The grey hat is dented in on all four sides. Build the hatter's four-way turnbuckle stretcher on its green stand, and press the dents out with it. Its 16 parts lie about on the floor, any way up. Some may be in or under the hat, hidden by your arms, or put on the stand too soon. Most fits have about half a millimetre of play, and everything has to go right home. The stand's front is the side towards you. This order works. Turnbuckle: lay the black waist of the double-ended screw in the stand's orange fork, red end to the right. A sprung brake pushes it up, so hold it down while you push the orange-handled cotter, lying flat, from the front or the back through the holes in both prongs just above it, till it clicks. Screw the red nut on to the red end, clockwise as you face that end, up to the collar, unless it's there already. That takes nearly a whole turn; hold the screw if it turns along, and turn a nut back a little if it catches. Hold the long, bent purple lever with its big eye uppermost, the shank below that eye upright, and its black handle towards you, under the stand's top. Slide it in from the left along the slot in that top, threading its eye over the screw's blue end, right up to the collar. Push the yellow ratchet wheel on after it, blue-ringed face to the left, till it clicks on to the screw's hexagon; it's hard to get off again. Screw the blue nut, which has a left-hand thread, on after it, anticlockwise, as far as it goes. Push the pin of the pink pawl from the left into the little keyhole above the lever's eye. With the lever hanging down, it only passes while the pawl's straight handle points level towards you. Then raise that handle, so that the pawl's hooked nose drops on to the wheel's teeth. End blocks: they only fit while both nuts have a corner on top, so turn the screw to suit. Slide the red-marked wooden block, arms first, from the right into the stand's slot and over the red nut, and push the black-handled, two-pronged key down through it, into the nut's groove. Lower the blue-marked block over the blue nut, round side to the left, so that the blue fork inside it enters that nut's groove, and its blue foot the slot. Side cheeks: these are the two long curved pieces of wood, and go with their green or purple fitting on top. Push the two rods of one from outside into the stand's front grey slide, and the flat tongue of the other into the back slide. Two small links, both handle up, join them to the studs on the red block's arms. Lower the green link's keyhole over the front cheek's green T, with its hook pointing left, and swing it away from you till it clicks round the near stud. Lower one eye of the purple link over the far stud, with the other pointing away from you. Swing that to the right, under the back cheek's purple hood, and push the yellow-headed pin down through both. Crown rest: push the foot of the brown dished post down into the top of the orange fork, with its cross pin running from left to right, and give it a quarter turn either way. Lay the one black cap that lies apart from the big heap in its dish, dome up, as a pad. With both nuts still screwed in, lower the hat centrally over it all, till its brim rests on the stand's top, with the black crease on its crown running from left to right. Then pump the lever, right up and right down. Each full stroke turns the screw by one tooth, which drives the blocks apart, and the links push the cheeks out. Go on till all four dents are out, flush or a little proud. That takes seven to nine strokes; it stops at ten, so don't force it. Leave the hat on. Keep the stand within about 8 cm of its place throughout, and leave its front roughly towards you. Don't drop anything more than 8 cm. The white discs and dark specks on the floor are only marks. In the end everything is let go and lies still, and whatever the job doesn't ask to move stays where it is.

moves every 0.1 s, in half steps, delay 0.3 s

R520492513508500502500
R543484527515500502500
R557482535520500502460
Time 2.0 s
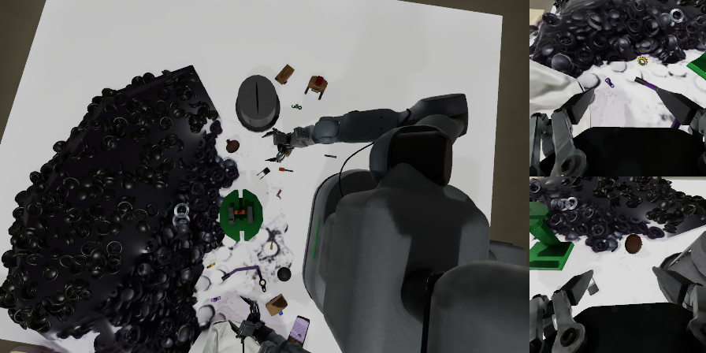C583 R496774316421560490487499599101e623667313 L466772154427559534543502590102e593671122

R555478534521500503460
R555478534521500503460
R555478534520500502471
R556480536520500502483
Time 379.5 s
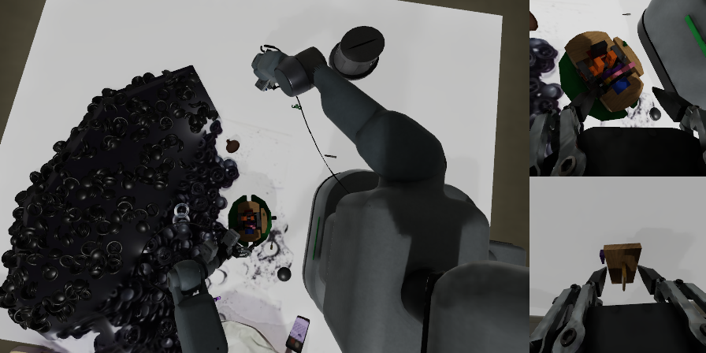C583 R524796414532587538423500564052e525656341 L485750228555576534577469445092e480653131

R499498503502500499460
hold
hold
hold
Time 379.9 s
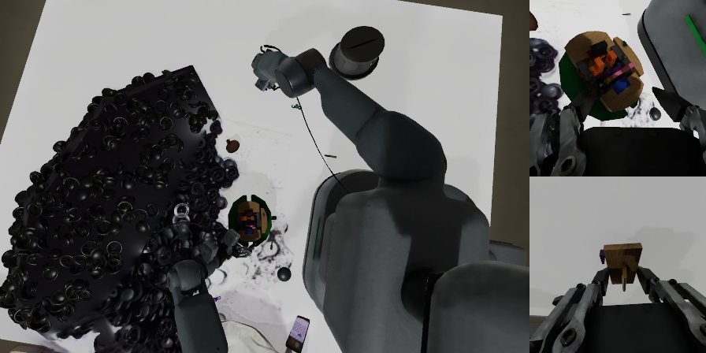C583 R524796414532587538423500564047e525657340 L485750228555576534577469445092e480653131

hold
L497488499505510511500
L493478497509522522500
L496468500514526526460
L498468501514526526460
L501470497513526525460
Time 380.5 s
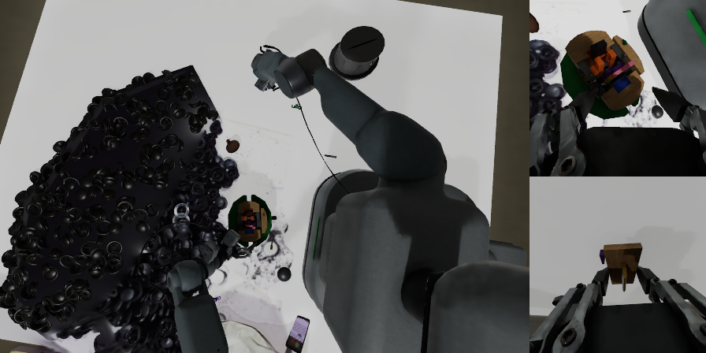C583 R524796415532587538423500564047e525657340 L483749228552579533576474441092e480651130

L501468502513528525476
L500470500513526527488
L500470500514526526500
L503470498513528525500
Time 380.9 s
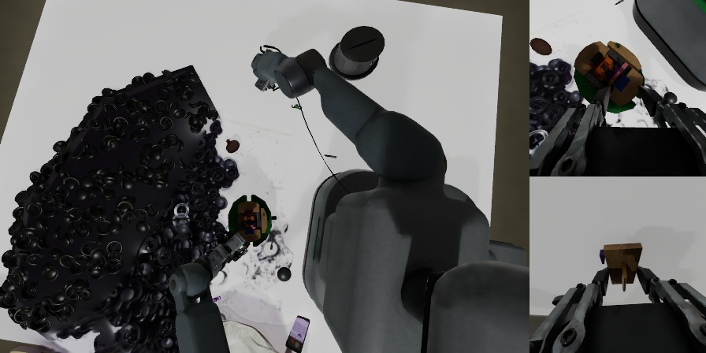C583 R524796415532587538423500564047e525657340 L482744228542585532567495426046e480646126

L499470498514526526500
L500468500514526526500
L502470499513526525500
L503470501513526525500
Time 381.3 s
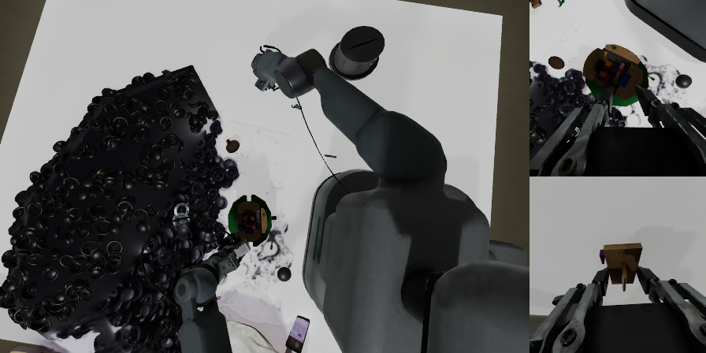C583 R524796415532587538423500564047e525657340 L480738227531589533551514415038e482641121

L501470497513526525500
L502470499513526525500
L500470500513526527500e526494470
L503470501514526526500e528494470
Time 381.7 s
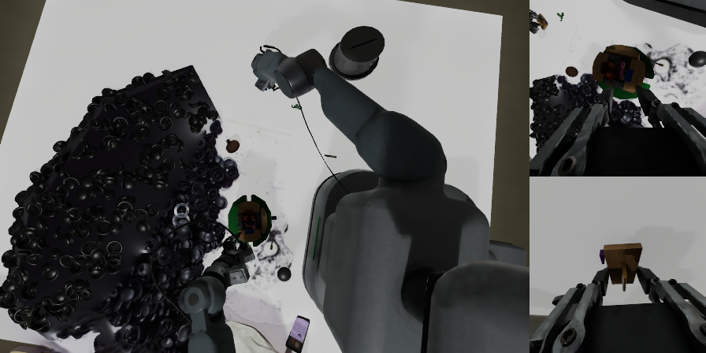C583 R524796415532587538423500564047e525657340 L478733227520591537530531410038e485637115

L504468502515526524500
L502470499513526525500
L500470500512526526500
L502472499513526525500
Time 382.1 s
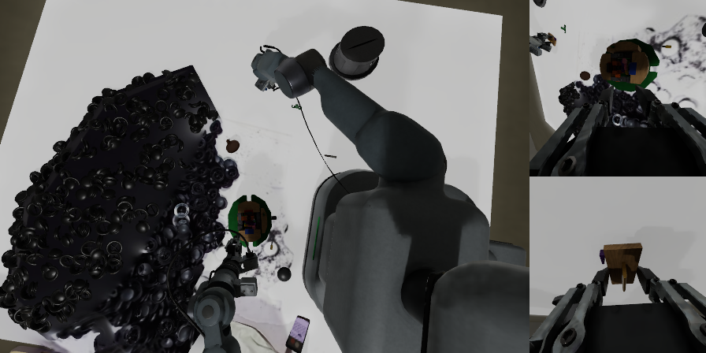C583 R524796415532587538423500564047e525657340 L477727226509590544505543410038e490635109

L500470500513526525500
L501472497513524525500
L502472499513524525500
L503474498513524525500
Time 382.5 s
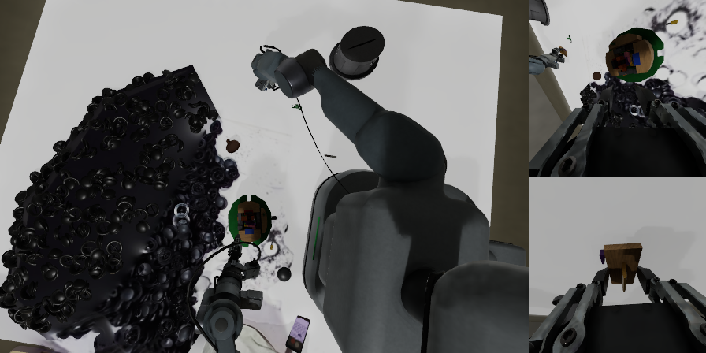C583 R524796415532587538423500564047e525657340 L475721226501586551479550416038e496632103

L503472498513526525500
L503474498513526525500
L501474497512524526500
L502474496511524524500
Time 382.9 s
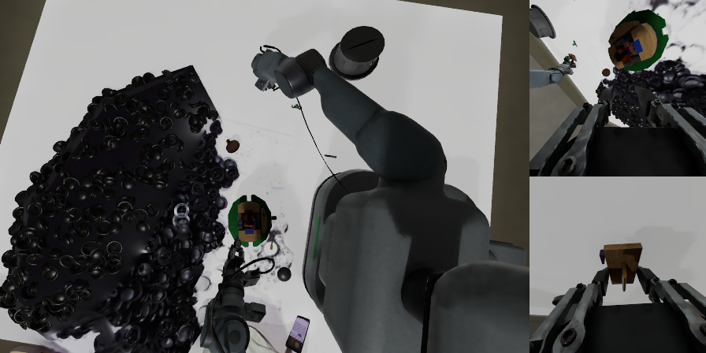C583 R524796415532587538423500564047e525657340 L474715226495580560454551427038e503629098

L502472499512526523500
L500488504509518518500
L495502508505508511500
L499506513504508507500
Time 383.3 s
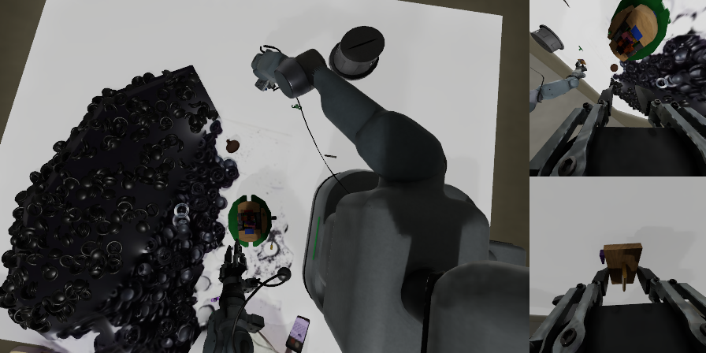C583 R524796415532587538423500564047e525657340 L473709226492573568432546443038e509626094

L498504511504508507500
L498504504
L501504502
hold
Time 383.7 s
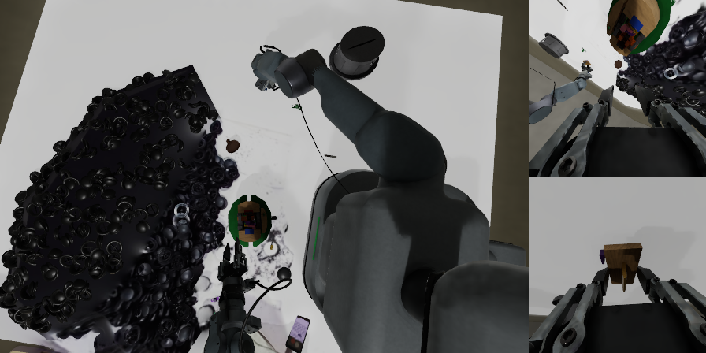C583 R524796415532587538423500564047e525657340 L473708228492569572424542451038e510626093

hold
hold
R500468496
R497436492498502501490
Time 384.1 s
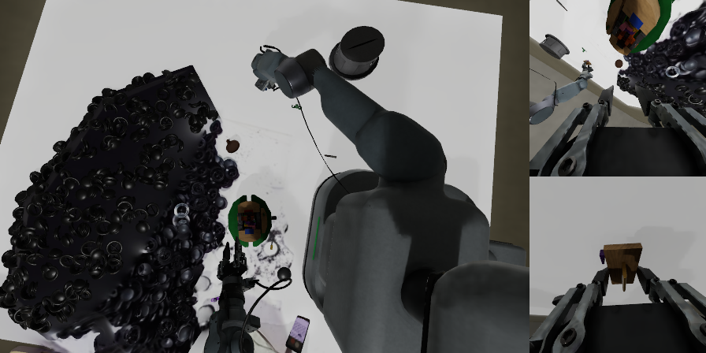C583 R524796415532587538423500564047e525655341 L473709228492568573423542452038e510626093

R488442463490508504490
R484466430485514502490
R488490444489508502490
R486488452491508501490
R488482439488512500490
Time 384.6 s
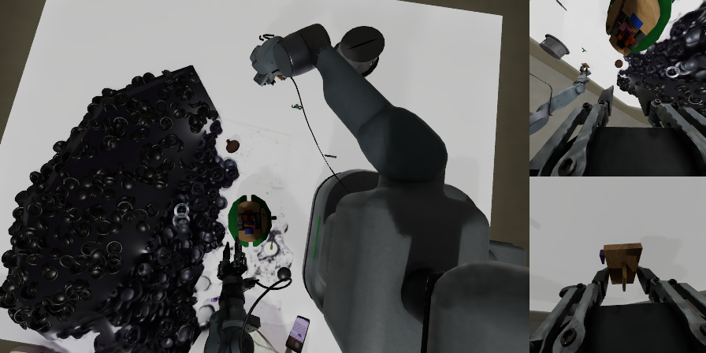C583 R523785412533588535426501567047e524642347 L473709228492568572423542452038e510626093

R474478429486514504490e511462517
R476478428484516505490e515464516
R477480427483516503490
R475478426485514502490
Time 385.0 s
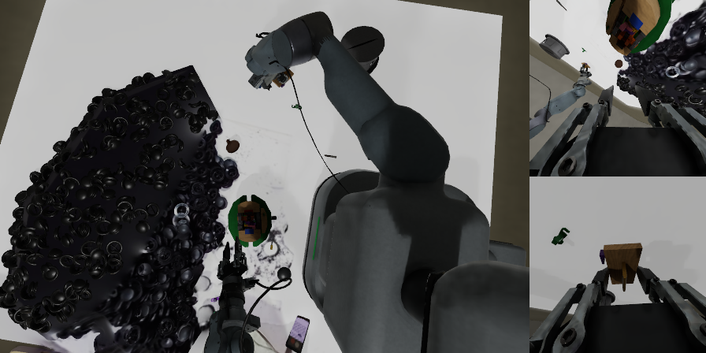C583 R520781402535590526431505572047e523635349 L473709228492568572423542452038e510626093

R475478426486514504490
R477478427486514504490
R479476426485514502490
R476476425485514502490
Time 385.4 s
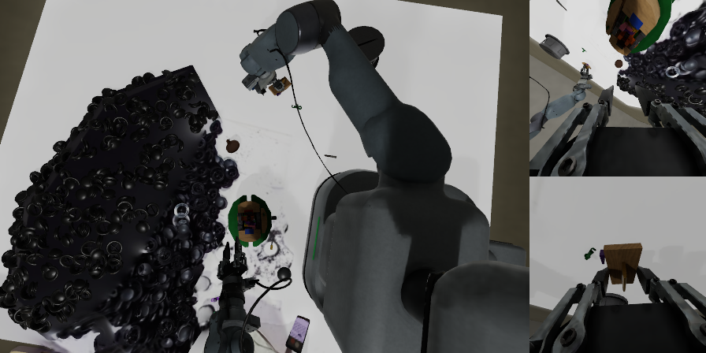C583 R516777388535593513440511579047e525628352 L473709228492568572423542452038e510626093

R476476428486514504490
R477476430486514504490
R477476427485514502490
R475476426485514502490
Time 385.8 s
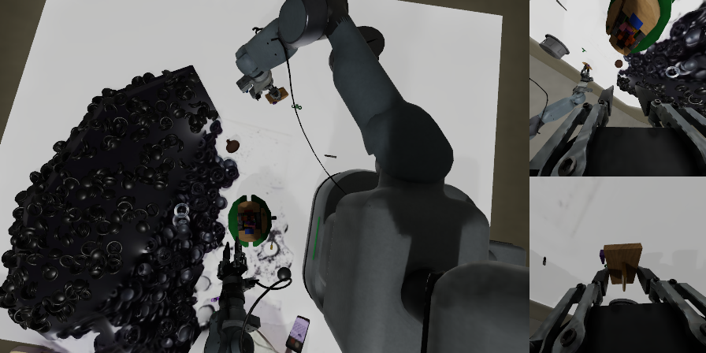C583 R513772375534594501448518584047e528623354 L473709228492568572423542452038e510626093

R476476428485514502490
R477474430486514504490e497476499
R478474428486514504490e494474499
R479474433487512501490
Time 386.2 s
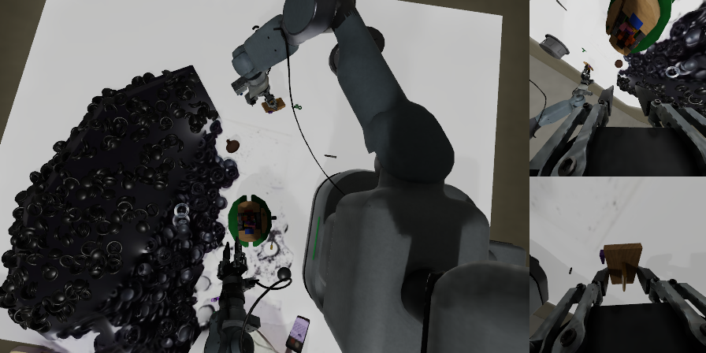C583 R509767361532594488458526587047e530619355 L473709228492568572423542452038e510626093

R481476432487514501490
R479474430488514503490
R478474428488514503490
R476474428486514504490e493480497
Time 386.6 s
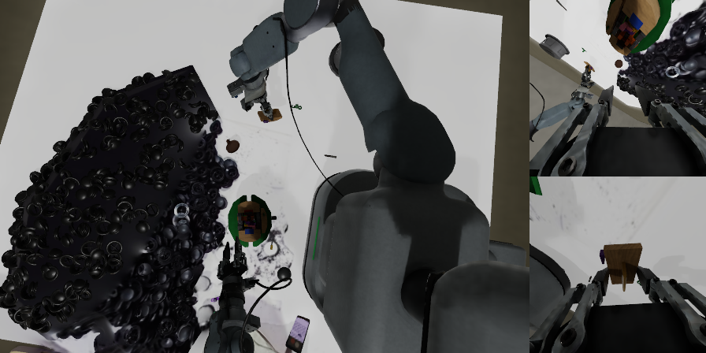C583 R505762348529593476467533588047e530615355 L473709228492568572423542452038e510626093

R477474430486514504490e487476494
R483474435487512501490
R483476432487512501490
R481474432488514503490
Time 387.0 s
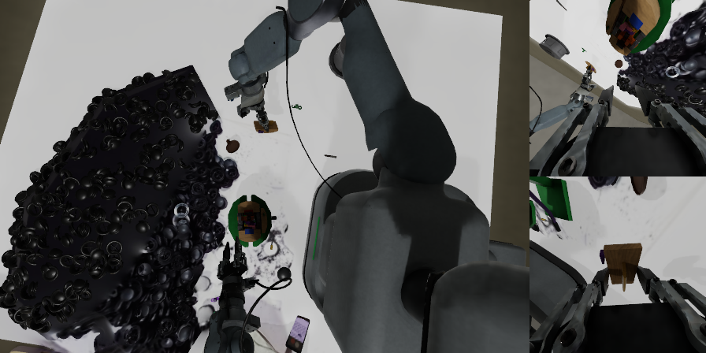C583 R501756334523590464477541588047e532613356 L473709228492568572423542452038e510626093

R477472430486514504490e496482498
R478472428486514504490e487480494
R482474434488512503490
R485474431487512501490
